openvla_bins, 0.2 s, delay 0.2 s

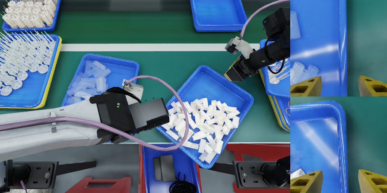R 315 -92 561, -40 24 89, 65 -60 45, 42. L -66 53 498, -10 -6 99, 96 27 12, 42. Camera 565, 0 -36 -93

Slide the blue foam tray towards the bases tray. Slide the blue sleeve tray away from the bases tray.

128 128 130 129 127 128 114 128 129 130 128 128 128 114
